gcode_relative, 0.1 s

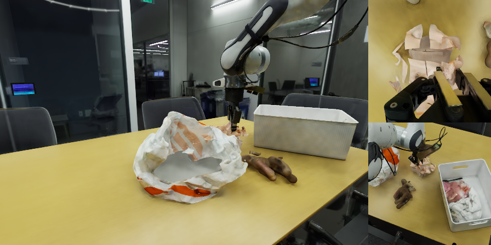R 641 0 115, -2 -1 -100, -91 42 1, 23. Camera 18 554 351, 86 -44 -26, -46 -89 0

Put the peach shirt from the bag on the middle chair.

G91 G1 X0.0 Y0.1 Z-3.0 A0.0 B0.0 C0.0 S0.4
